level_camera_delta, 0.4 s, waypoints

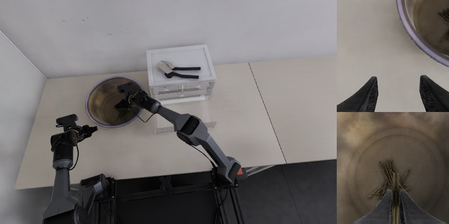R -245 852 500, -49 79 38, 81 25 54, 7. L -414 789 307, -19 86 48, 94 2 35, 46. Camera 988, -2 89 46, 100 2 0

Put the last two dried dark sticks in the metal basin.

R458521511511491502493 L500501500499500500501
